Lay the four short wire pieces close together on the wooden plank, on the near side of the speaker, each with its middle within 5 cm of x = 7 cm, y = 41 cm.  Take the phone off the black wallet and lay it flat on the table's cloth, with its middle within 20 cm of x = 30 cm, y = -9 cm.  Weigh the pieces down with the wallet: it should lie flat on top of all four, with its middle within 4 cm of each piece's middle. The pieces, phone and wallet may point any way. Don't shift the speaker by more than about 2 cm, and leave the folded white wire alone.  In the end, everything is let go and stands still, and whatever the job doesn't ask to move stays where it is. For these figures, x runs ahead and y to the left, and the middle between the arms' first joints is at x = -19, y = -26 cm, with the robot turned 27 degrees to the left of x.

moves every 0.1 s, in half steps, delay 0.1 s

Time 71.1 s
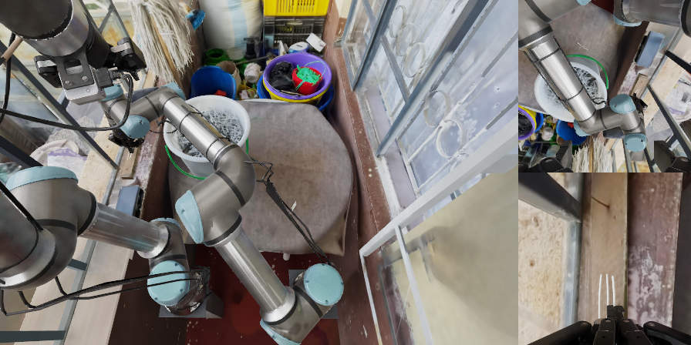C558 R364722408483599499598517507003 L423590355484587546406501466087

R498508500
R498506500
hold
hold
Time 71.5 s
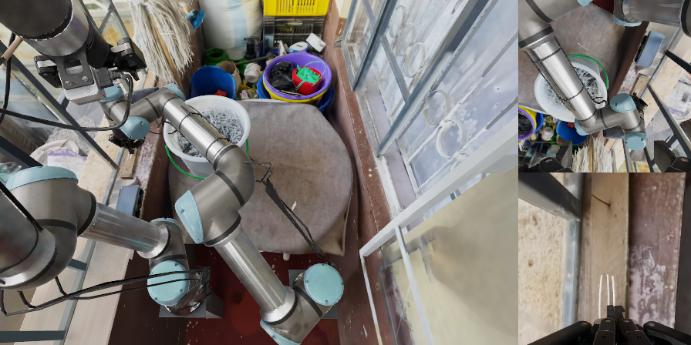C558 R364724408483599499598517507003 L423590355484587546406501466087

hold
hold
hold
hold
R500498500500500500514
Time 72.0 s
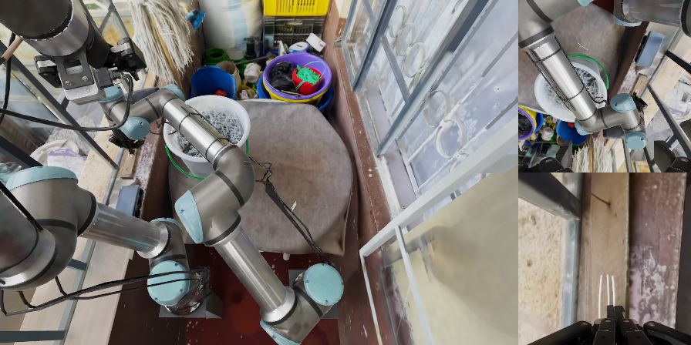C558 R364724408483599499598517507003 L423590355484587546406501466087

R502498500500500500509
R502498500500500500509
R502498500500500500509
hold
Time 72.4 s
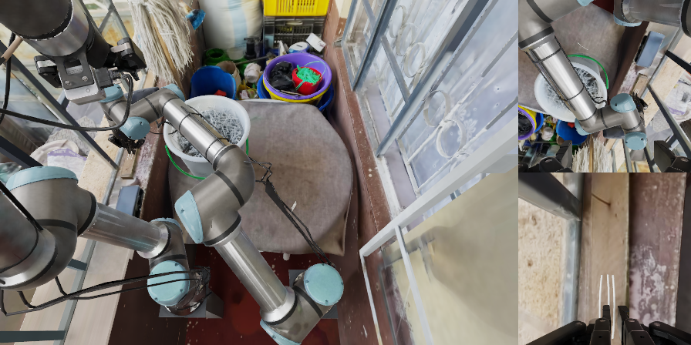C558 R364724408483599499598517507012 L423590355484587546406501466087

hold
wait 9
R506478498
R512454499
R533436490500500498500
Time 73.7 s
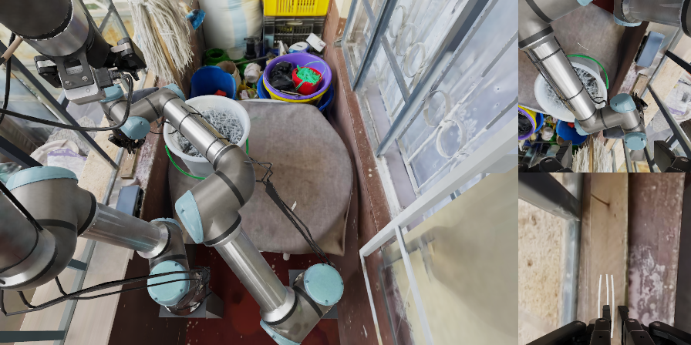C558 R364723408483599499598517507011 L423590355484587546406501466087

R552424482500500494500
R566428455501500492540
R576438428501500488540
R563452382501500486540
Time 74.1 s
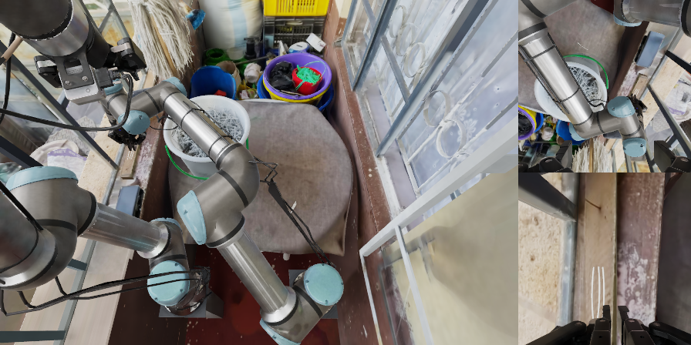C558 R369715406485599499599515507011 L423590355484587546406501466087

R546464345501500484540
R526476313501500482540
R512482296501500482540
R503490300501500482536
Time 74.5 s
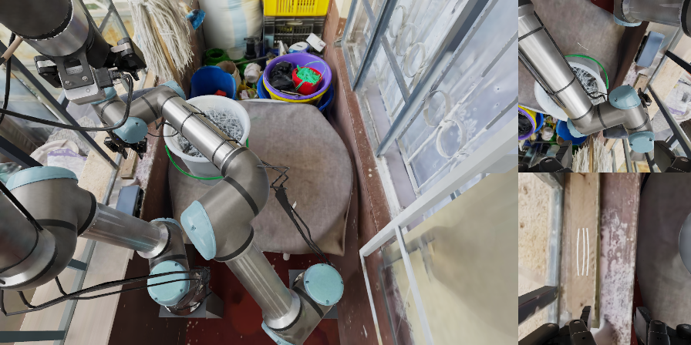C558 R376710390491600500599509507051 L423590355484587546406501466087

R501494309501500482536
R494508339501500486526
R488522365501500490512
R486528401500500494500
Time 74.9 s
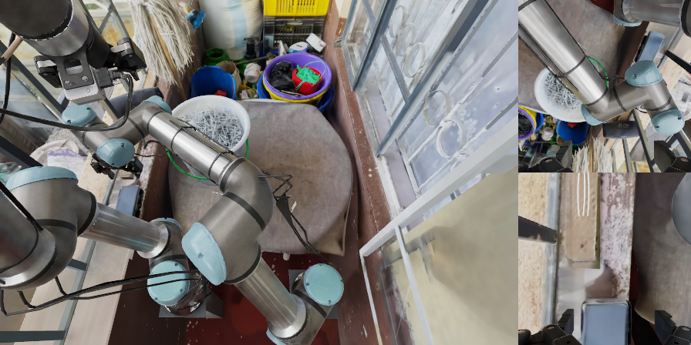C558 R375709367498600500600502507086 L423590355484587546406501466087

R485532429
R487524455
R492516473
R495508486
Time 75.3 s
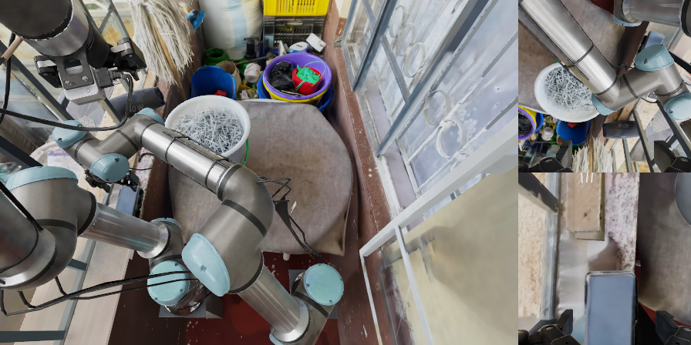C558 R374713358500600500600500507087 L423590355484587546406501466087

R497504492
R498502496
hold
hold
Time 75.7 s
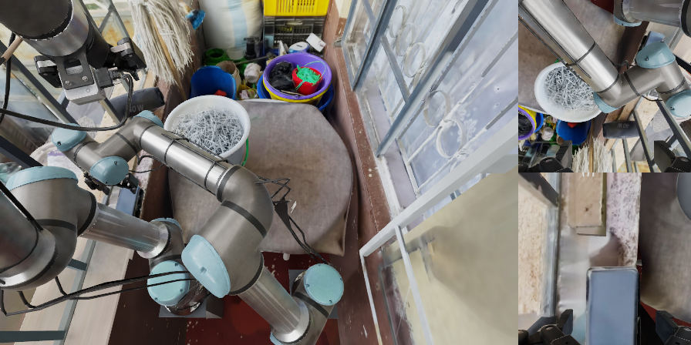C558 R374713356500600500600500507087 L423590355484587546406501466087

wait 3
R500514502
R502530502500502500500
R502546502
R502558502500504498500
R502562502
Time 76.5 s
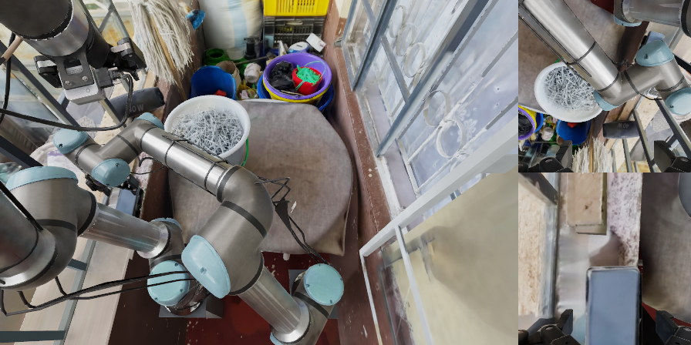C558 R373716356500600500600500506087 L423590355484587546406501466087

R502562502
R502552502
R500542500
R500532500
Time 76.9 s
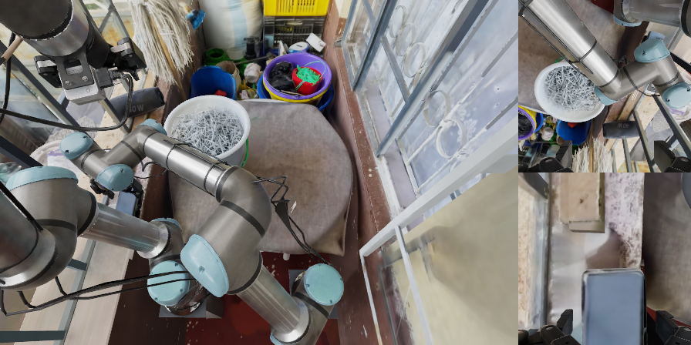C558 R374722356501600501600499505087 L423590355484587546406501466087

R500524500
R500516500
R500512500
R500510500500500500460
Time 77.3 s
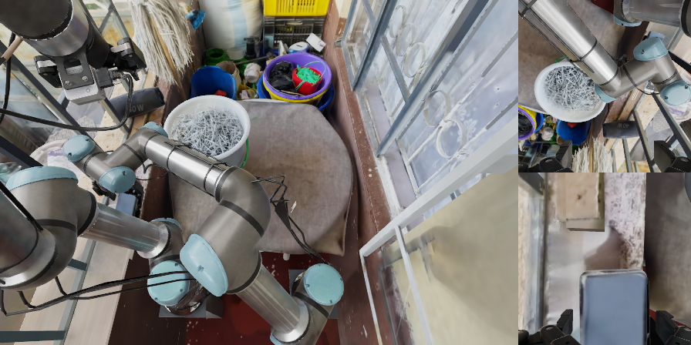C558 R374725356501600501600499505087 L423590355484587546406501466087

R500508500500500500460
R500506500500500500460
R500504500
R500502500500500500460
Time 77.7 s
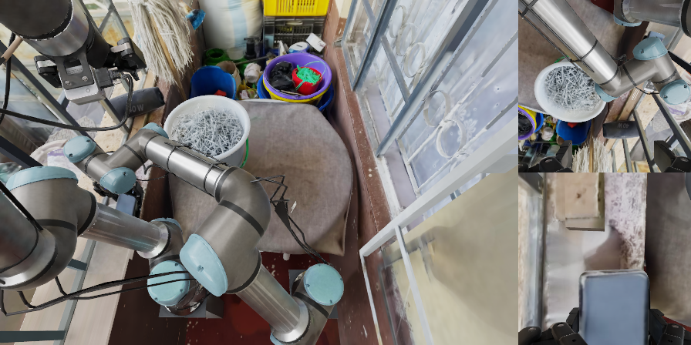C558 R374726356501600501600499505072 L423590355484587546406501466087

R500502500500500500460
R500500500500500500460
R500500500500500500460
hold
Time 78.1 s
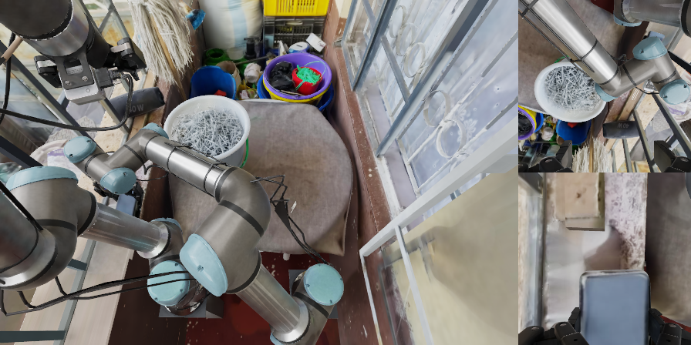C558 R374726356501600501600499505071 L423590355484587546406501466087

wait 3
R500488500
R500478500
R500466500
R500454500
R498452500
R500452500
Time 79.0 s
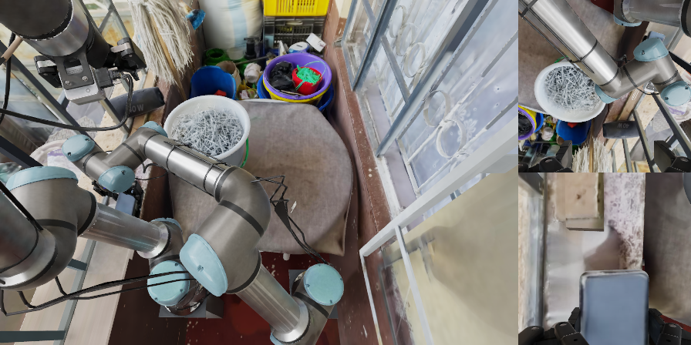C558 R374724356501600500600499505071 L423590355484587546406501466087

R498462500
R498472500
R498480502
R498486502
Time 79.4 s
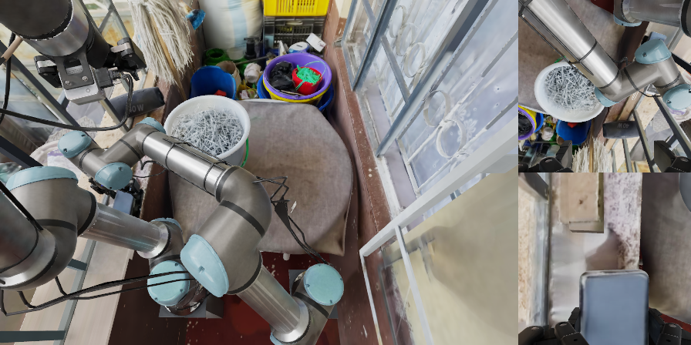C558 R374720356501600500600499505071 L423590355484587546406501466087

R500488502
R500490502
R500492500
R500496500
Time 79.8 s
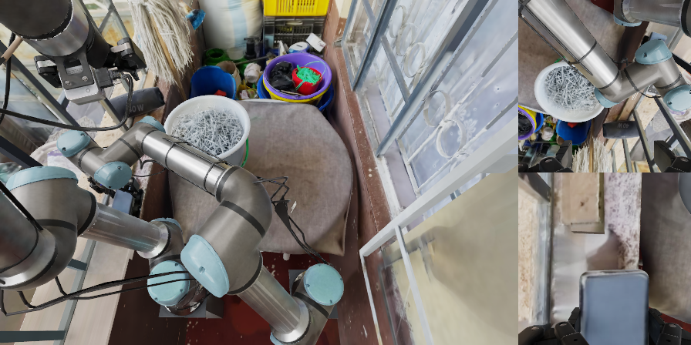C558 R374719356501600501600499505071 L423590355484587546406501466087

hold
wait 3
R509486517500512500490
R517470533500524500490
R540452549500538500490
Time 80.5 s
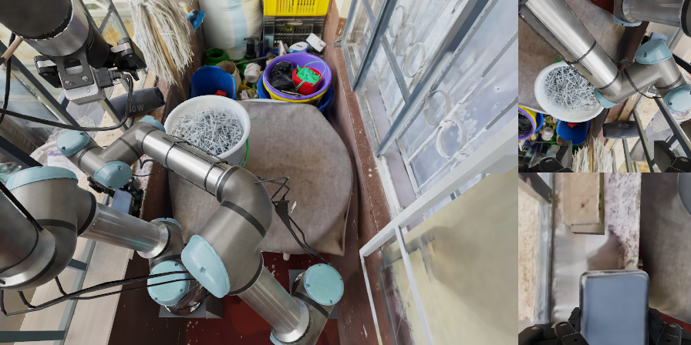C558 R374718357501600501600499504071 L423590355484587546406501466087

R562438561500550500490
R593446547500558500490
R616458531500566500490
R652478506498576500490
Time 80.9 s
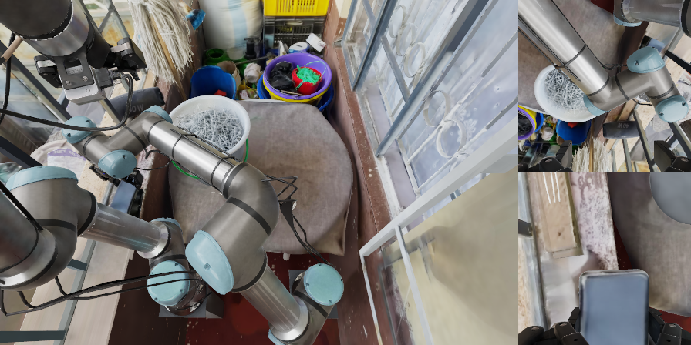C558 R380712363501600501599500485071 L423590355484587546406501466087

R680494486498586500490
R703504471500594500490
R716512462500600500490
R724518461500604500490
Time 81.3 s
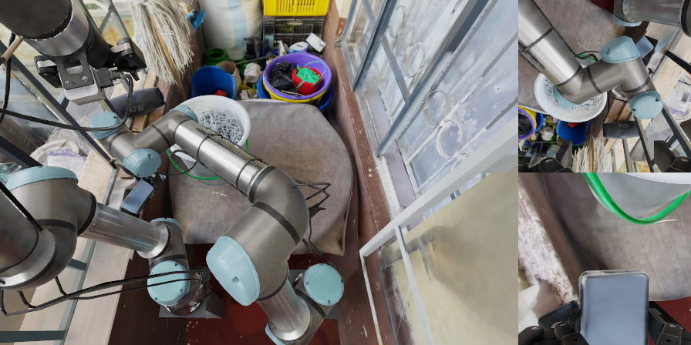C558 R400709362501600500588499453071 L423590355484587546406501466087

R728524461500606500490
R731528466500592500490
R731532470500578500490
R728540483500562500490
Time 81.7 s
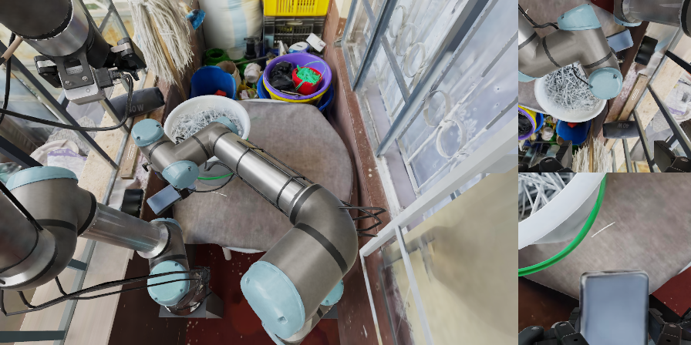C558 R428711358501600500561500421071 L423590355484587546406501466087

R725546493500548500490
R717558521500540500490
R711566542500536500490
R701574568498534500490
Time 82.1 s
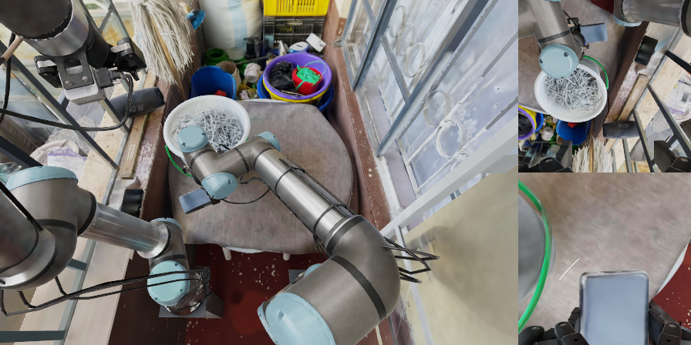C558 R455716358500600500542500409071 L423590355484587546406501466087

R696578587498532500490
R689580603498532500490
R686580613500532500490
R681580620500532500490
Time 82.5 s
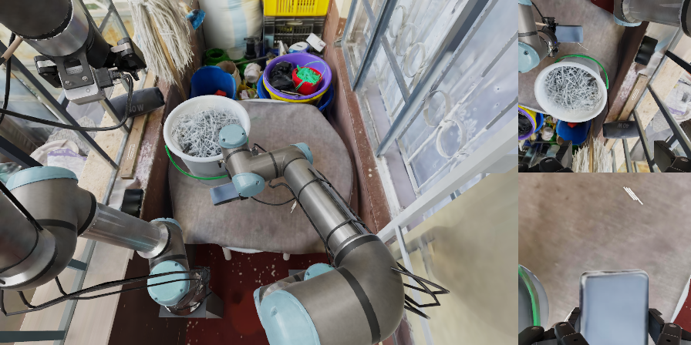C558 R478725368500600500529500404071 L423590355484587546406501466087

R679580626500532500490
R673582628498530500490
R669584627498530500490
R648600612498526500490
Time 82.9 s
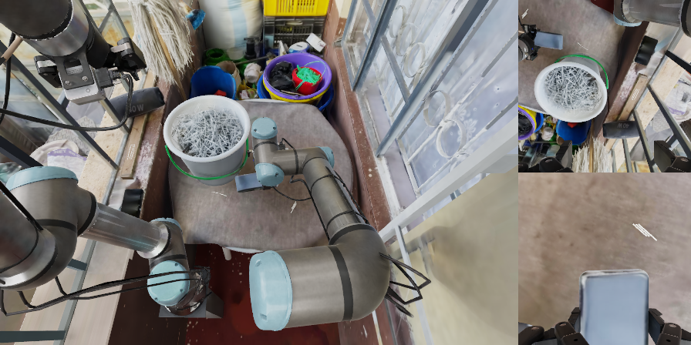C558 R499734383500600500516500401071 L423590355484587546406501466087

R627612598500522500490
R593622573500516500490
R564630549500510500490
R540620527
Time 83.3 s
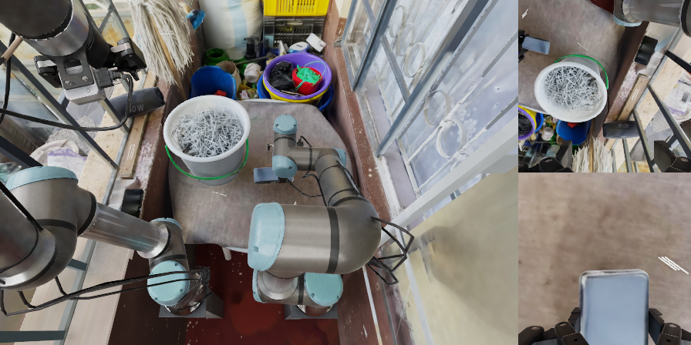C558 R515747395500600500507500400071 L423590355484587546406501466087

R523606514
R512584505
R506568500
R502552498
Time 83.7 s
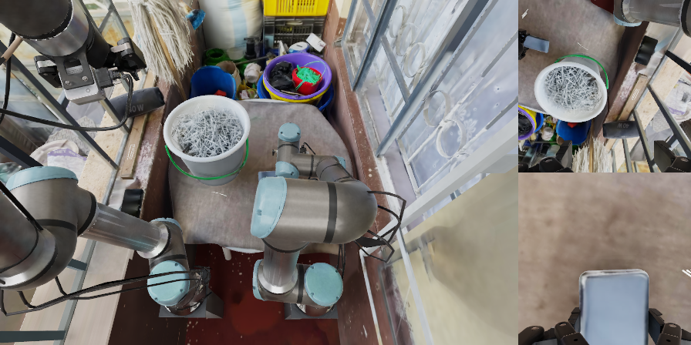C558 R519759398500600500505500400071 L423590355484587546406501466087

R500544498
R500532498
R500522498
R500514498
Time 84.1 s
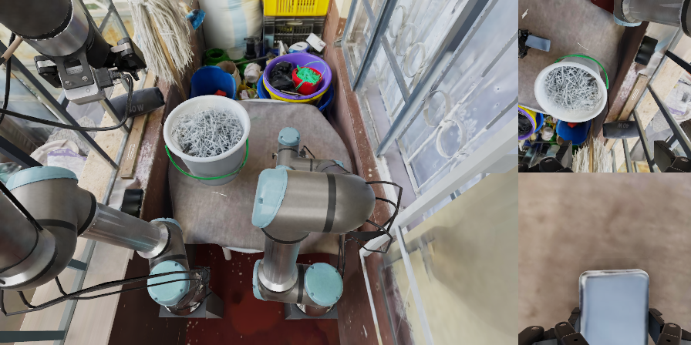C558 R519764398500600500505500400071 L423590355484587546406501466087

R500508498
R500504498
hold
hold
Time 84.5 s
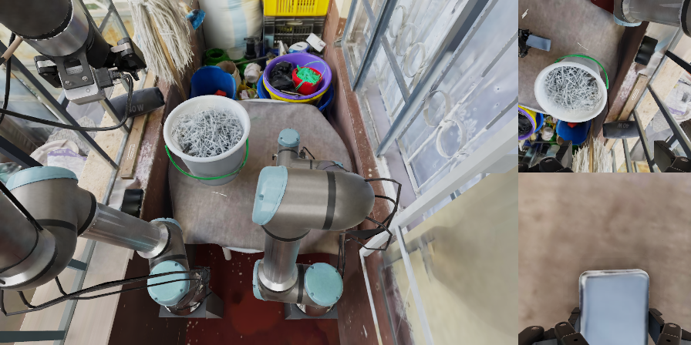C558 R519766398500600500505500400071 L423590355484587546406501466087

hold
hold
R500498500500500500517
R500498500500500500517
R500498500500500500517
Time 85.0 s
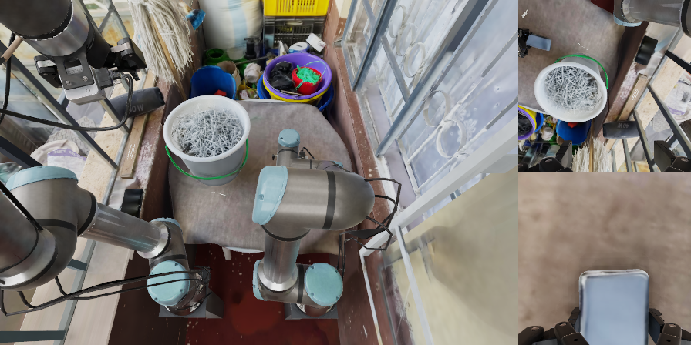C558 R519766398500600499505499400071 L423590355484587546406501466087

R500498502500500500517
R500498502500500500515
hold
hold
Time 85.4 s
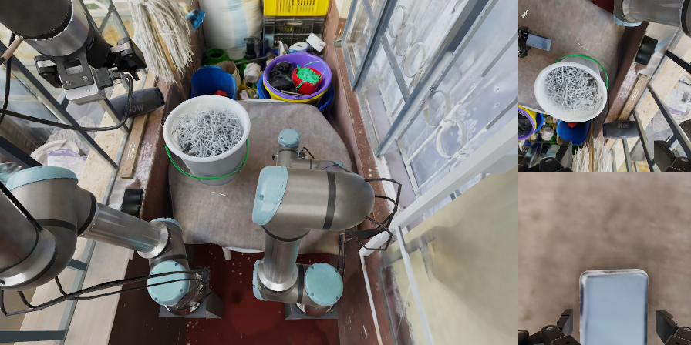C558 R519766398500600499505499400087 L423590355484587546406501466087

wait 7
R500478498
R500454500
R492428497504506506460
R486410495507512515460
R459418485510518521460
R436432475512522527490
